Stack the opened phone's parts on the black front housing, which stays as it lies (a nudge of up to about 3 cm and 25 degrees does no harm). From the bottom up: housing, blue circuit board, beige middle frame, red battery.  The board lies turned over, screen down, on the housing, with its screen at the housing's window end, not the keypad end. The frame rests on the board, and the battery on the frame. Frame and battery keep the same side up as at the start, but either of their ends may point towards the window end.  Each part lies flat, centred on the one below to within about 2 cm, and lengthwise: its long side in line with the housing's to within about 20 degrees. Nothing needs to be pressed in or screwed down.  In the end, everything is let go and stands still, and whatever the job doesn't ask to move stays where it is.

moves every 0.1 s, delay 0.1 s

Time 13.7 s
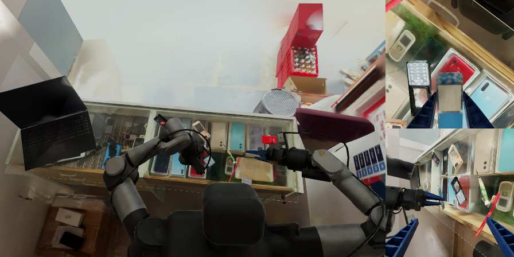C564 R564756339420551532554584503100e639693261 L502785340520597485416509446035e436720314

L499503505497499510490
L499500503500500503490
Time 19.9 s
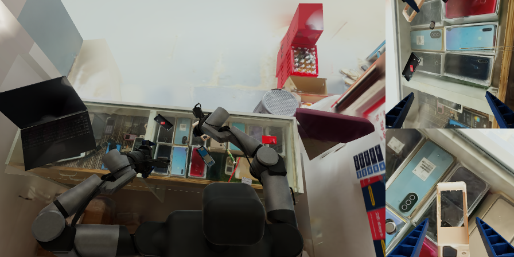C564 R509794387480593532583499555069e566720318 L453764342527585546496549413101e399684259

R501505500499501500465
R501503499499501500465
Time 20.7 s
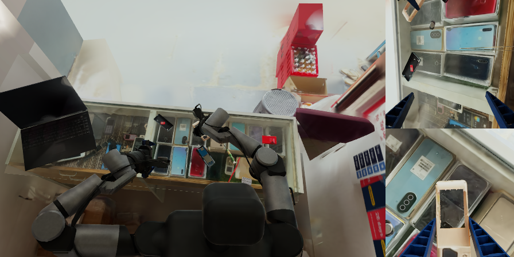C564 R509795387480593532584500554046e566720317 L453764342527585546496549413101e399684259

R501493500
R502485499
R506477493
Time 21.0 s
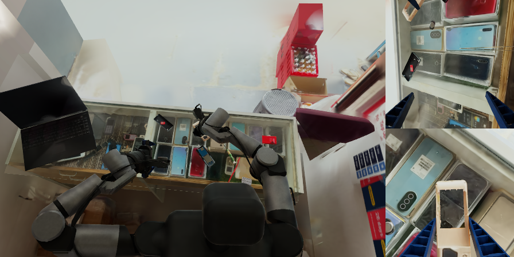C564 R510793387480593531584499554046e568719318 L453764342527585546496549413101e399684259

R509474487
R518476476
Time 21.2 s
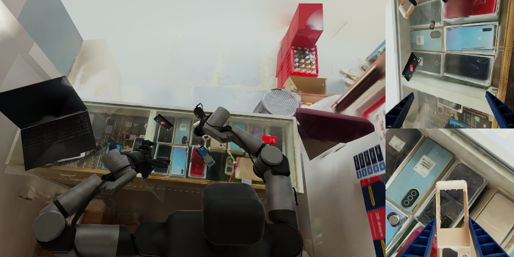C564 R512789384480593531584500554046e573717318 L453764342527585546496549413101e399684259

R525479467
R532489460
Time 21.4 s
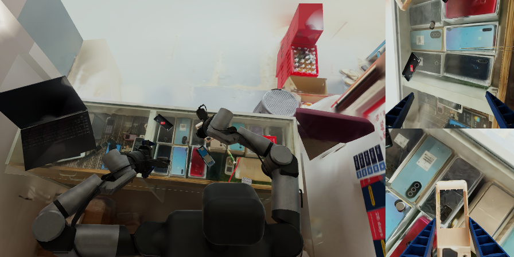C564 R517784377480593532584500554046e583715317 L453764342527585546496549413101e399684259

R533495456
R530501460
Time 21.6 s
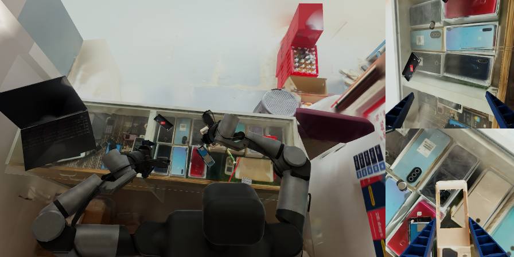C564 R523783367480593532584500554046e593714315 L453764342527585546496549413101e399684259

R525503467
R514502482
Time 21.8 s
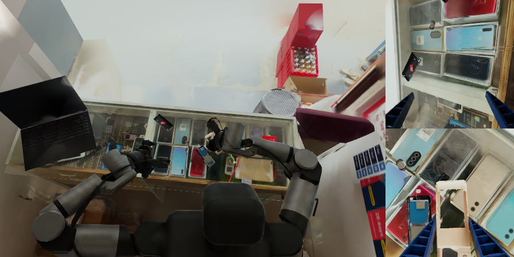C564 R528784360480593532584500554046e600714313 L453764342527585546496549413101e399684259

R505501495
hold
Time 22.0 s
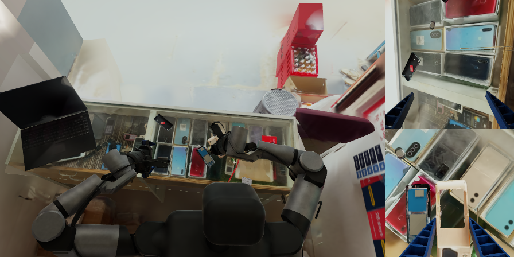C564 R529784359480593532584500554046e602714312 L453764342527585546496549413101e399684259

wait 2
R491501495
R482503490
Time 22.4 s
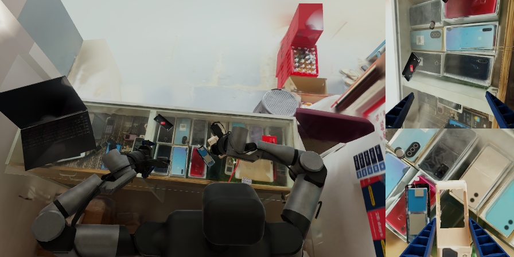C564 R528784359480593532585500553046e601714312 L453764342527585546496549413101e399684259

R473506484500498500490
R470506483500497500490
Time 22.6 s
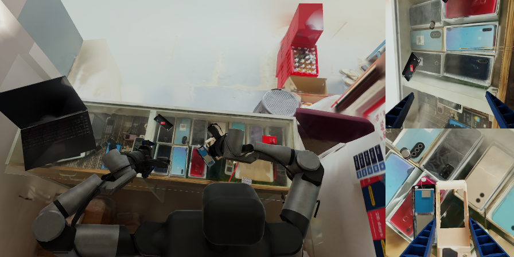C564 R523785356480593532584500554046e598716313 L453764342527585546496549413101e399684259

R474509484
R480510488
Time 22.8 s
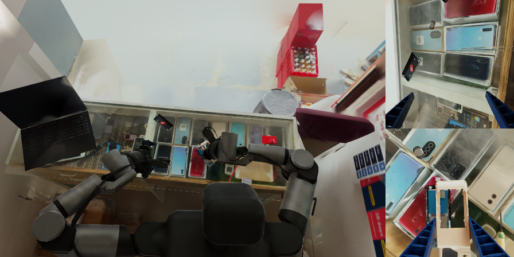C564 R517787353479592532583500555046e594717315 L453764342527585546496549413101e399684259

R489511493
R495512497
